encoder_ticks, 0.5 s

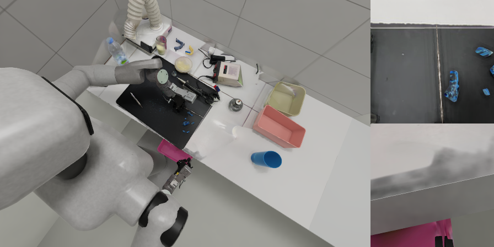R joints -64 9 -13 -104 12 -21 -13, 148 -216 -76, 85 -5 -53, -14 -98 -13, 2. L joints -46 28 66 -94 -11 51 -50, 376 -34 18, 4 -51 -86, -100 -6 -1, 3. Camera 136 -208 835, 19 14 -97, 55 -84 -1
1325,2153,1900,861,2188,1804,1902,2,1524,2372,2798,975,1921,2630,1481,3

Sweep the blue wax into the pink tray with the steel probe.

1325,2153,1900,861,2188,1804,1902,0,1609,2407,2792,826,1921,2709,1550,0
